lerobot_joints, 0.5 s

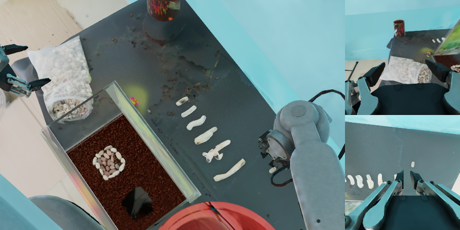R joints -2 46 -61 81 142 -31 58, 472 -229 62, 0 0 -100, -22 -98 0, 21. L joints 121 -50 -42 -113 -33 -1 7, 299 335 137, 79 -20 -58, -25 -97 0, 100. Camera 145 -198 1096, 25 20 -95, 63 -78 0
{"right_j1.pos": -1.7, "right_j2.pos": 45.8, "right_j3.pos": -60.9, "right_j4.pos": 80.8, "right_j5.pos": 142.1, "right_j6.pos": -31.1, "right_j7.pos": 58.4, "right_grip.pos": 21, "left_j1.pos": 120.5, "left_j2.pos": -50.3, "left_j3.pos": -42.3, "left_j4.pos": -112.8, "left_j5.pos": -32.7, "left_j6.pos": -0.9, "left_j7.pos": 7.5, "left_grip.pos": 100}

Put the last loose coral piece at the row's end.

{"right_j1.pos": 1.1, "right_j2.pos": 44.3, "right_j3.pos": -65.0, "right_j4.pos": 80.2, "right_j5.pos": 142.3, "right_j6.pos": -32.2, "right_j7.pos": 55.1, "right_grip.pos": 21, "left_j1.pos": 120.5, "left_j2.pos": -50.3, "left_j3.pos": -42.3, "left_j4.pos": -112.8, "left_j5.pos": -32.7, "left_j6.pos": -0.9, "left_j7.pos": 7.5, "left_grip.pos": 100}
